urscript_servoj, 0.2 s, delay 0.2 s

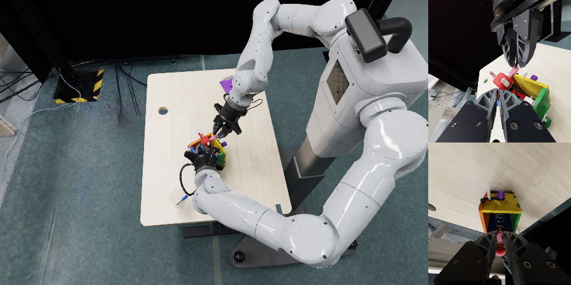R joints -42 -38 16 -127 -71 -41 60, 378 -71 195, 44 22 -87, -47 88 -1, 13. L joints 26 -49 5 -78 -25 -28 -31, 434 -30 191, 4 -91 -42, -83 20 -52, 0. Camera 428 470 1071, -4 -50 -86, -100 9 0
servoj([-0.7339, -0.6552, 0.2826, -2.2197, -1.2368, -0.7135, 1.0537]) # right
rq_move(212) # right
servoj([0.4517, -0.8548, 0.0940, -1.3648, -0.4429, -0.4916, -0.5390]) # left
rq_move(255) # left

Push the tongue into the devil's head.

servoj([-0.7240, -0.6683, 0.2830, -2.2032, -1.2304, -0.7195, 1.0541]) # right
rq_move(255) # right
servoj([0.4525, -0.8530, 0.0965, -1.3772, -0.4386, -0.4888, -0.5380]) # left
